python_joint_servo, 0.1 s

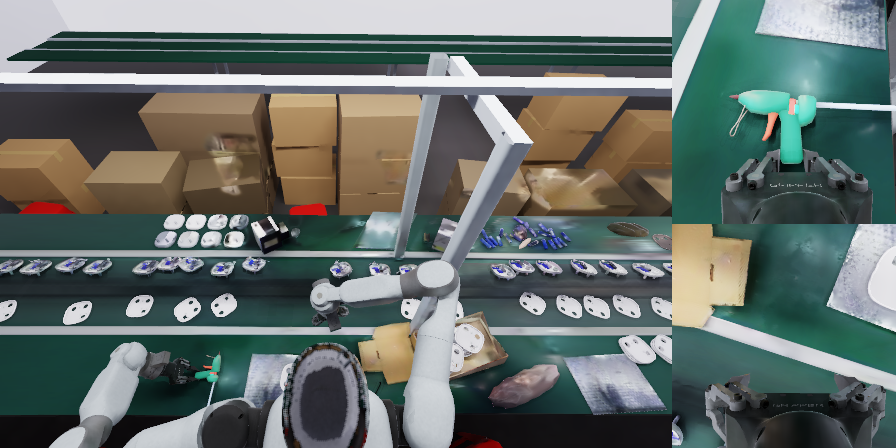R joints 39 76 -84 108 -7 16 -68, 391 -4 176, 16 -4 -99, -29 95 -9, 100. L joints 138 -17 -71 -80 -17 -22 67, 228 536 28, 7 -45 -89, -99 -15 1, 28. Camera -93 -10 1314, 66 -1 -75, -1 -100 1
right.servo_j([0.685, 1.322, -1.470, 1.885, -0.130, 0.277, -1.194])
right.gripper.move(0.100)
left.servo_j([2.406, -0.295, -1.243, -1.400, -0.294, -0.390, 1.170])
left.gripper.move(0.028)

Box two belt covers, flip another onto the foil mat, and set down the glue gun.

right.gripper.move(0.102)
left.servo_j([2.401, -0.283, -1.220, -1.387, -0.301, -0.398, 1.153])
left.gripper.move(0.000)
